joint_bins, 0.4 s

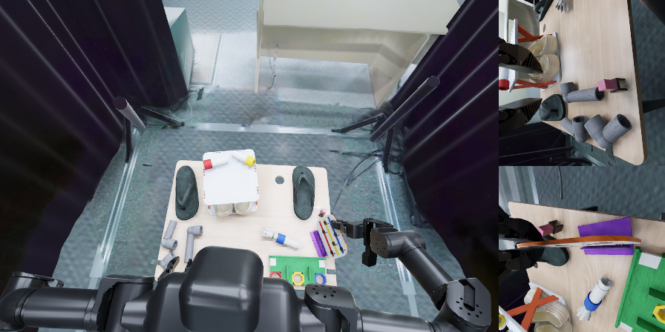R joints -34 -100 65 -108 88 -25 -19, 340 -411 137, 38 46 -80, -29 88 37, 5. L joints -7 92 -100 -160 -143 12 -72, 149 199 174, 71 -9 -70, 12 99 0, 39. Camera 58 -46 1233, 44 1 -90, 5 -100 1

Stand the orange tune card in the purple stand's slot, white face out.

130 130 130 128 129 132 130 0 128 128 128 128 128 128 128 109
